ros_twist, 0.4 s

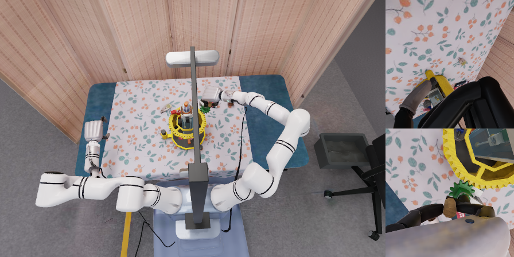R 498 -109 253, 0 0 -100, 45 89 0, 18, tips -7 99 116, -21 115 146, -26 82 95, -39 82 75, -57 86 66. L 381 438 260, 50 -44 -74, 85 10 51, 55, tips 19 87 125, 37 139 142, 39 81 90, 54 82 79, 65 87 60. Camera -183 14 1245, 48 -2 -88, -6 -100 -2

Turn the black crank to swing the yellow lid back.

right_twist: {linear: {x: 0.031, y: -0.014, z: 0.000}, angular: {x: 0.00, y: 0.00, z: 0.00}}
right_gripper: {position: 0.008}
right_thumb: {thumb_x: 0.000, thumb_y: 0.000, thumb_z: 0.000}
right_index: {index_x: 0.000, index_y: 0.000, index_z: 0.000}
right_middle: {middle_x: 0.000, middle_y: 0.000, middle_z: 0.000}
right_ring: {ring_x: 0.000, ring_y: 0.000, ring_z: 0.000}
right_little: {little_x: 0.000, little_y: 0.000, little_z: 0.000}
left_twist: {linear: {x: 0.000, y: 0.000, z: 0.000}, angular: {x: 0.00, y: 0.00, z: 0.00}}
left_gripper: {position: 0.059}
left_thumb: {thumb_x: 0.000, thumb_y: 0.000, thumb_z: 0.000}
left_index: {index_x: 0.000, index_y: 0.000, index_z: 0.000}
left_middle: {middle_x: 0.000, middle_y: 0.000, middle_z: 0.000}
left_ring: {ring_x: 0.000, ring_y: 0.000, ring_z: 0.000}
left_little: {little_x: 0.000, little_y: 0.000, little_z: 0.000}
